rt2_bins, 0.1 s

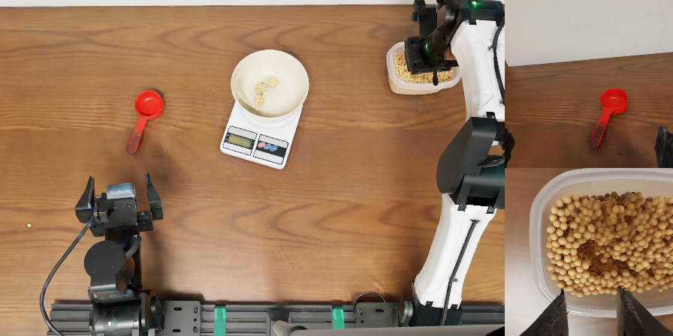R 520 -302 118, 26 -4 -96, 8 -99 7, 28. L 238 289 177, 98 18 -13, 15 -97 -17, 90. Camera 22 43 905, 32 1 -95, 1 -100 -1

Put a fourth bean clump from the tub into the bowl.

0 129 126 125 128 128 127 173 128 128 128 128 128 128 0
